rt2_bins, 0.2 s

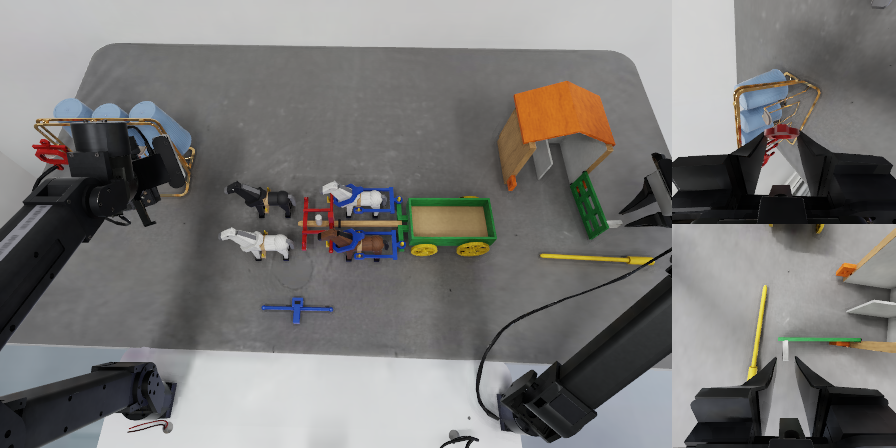R 331 -535 80, 1 37 -93, 99 9 5, 23. L 366 358 158, 64 30 -71, -66 -26 -71, 38. Camera 3 -16 717, 43 3 -90, 3 -100 -2

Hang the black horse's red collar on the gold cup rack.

0 128 128 128 128 128 128 190 129 141 127 141 106 141 179
